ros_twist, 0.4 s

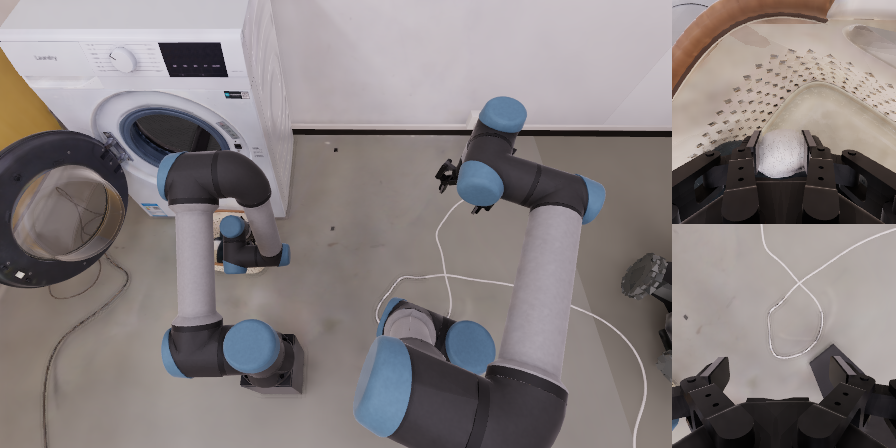R 334 -246 620, 2 -1 -100, -66 -75 0, 85. L 509 415 86, 37 3 -93, -81 -48 -34, 34. Camera -153 42 1373, 48 2 -87, 1 -100 -1

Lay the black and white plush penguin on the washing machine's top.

right_twist: {linear: {x: 0.000, y: 0.000, z: 0.000}, angular: {x: 0.00, y: 0.00, z: 0.00}}
right_gripper: {position: 0.085}
left_twist: {linear: {x: -0.002, y: -0.002, z: 0.057}, angular: {x: 0.00, y: 0.00, z: 0.00}}
left_gripper: {position: 0.000}
